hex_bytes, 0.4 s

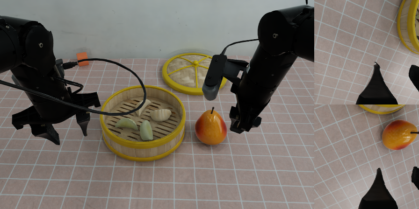R 165 383 377, -7 98 19, 37 -15 92, 49. L -171 386 341, 4 99 14, 95 -9 31, 49. Camera 532, 0 68 74, 100 1 0

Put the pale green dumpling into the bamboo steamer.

8008008008008008008327EC7A37EA80B7F97DE81D
